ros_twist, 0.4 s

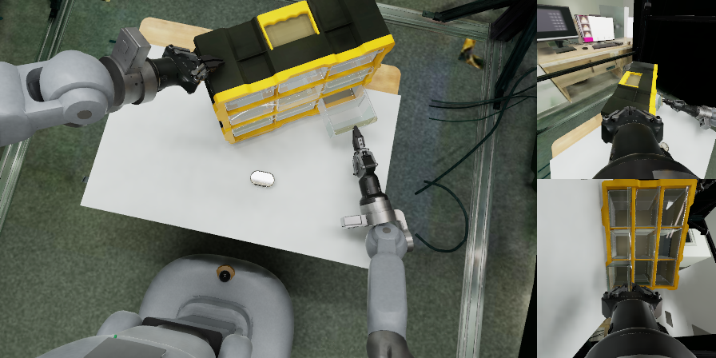R 574 -287 97, 92 40 -1, 1 0 100, 11. L 579 39 320, 59 -50 -63, -65 -76 0, 5. Camera 239 -124 1014, 18 3 -98, 20 -98 1

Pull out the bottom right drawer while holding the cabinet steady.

right_twist: {linear: {x: -0.017, y: -0.013, z: 0.000}, angular: {x: 0.00, y: 0.00, z: 0.00}}
right_gripper: {position: 0.000}
left_twist: {linear: {x: 0.000, y: 0.000, z: 0.000}, angular: {x: 0.00, y: 0.00, z: 0.00}}
left_gripper: {position: 0.005}
